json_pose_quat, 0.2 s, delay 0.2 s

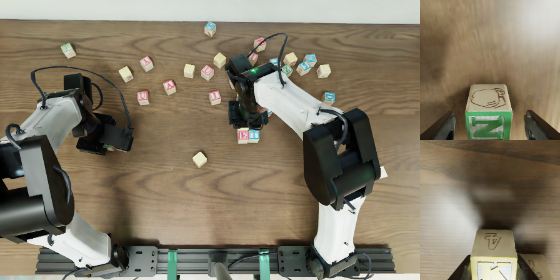R 368 -78 35, -1 1 -100, 1 -100 -1, 29. L 311 317 28, 0 0 -100, -98 17 0, 53. Camera 62 34 787, 32 -2 -95, 0 -100 2
{"right": {"position": [0.368, -0.078, 0.035], "rotation": [0.005, -1.000, -0.007, 0.007], "gripper": 0.029}, "left": {"position": [0.311, 0.317, 0.028], "rotation": [0.001, -0.643, 0.766, 0.002], "gripper": 0.053}}

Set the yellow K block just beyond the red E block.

{"right": {"gripper": 0.047}, "left": {"gripper": 0.021}}
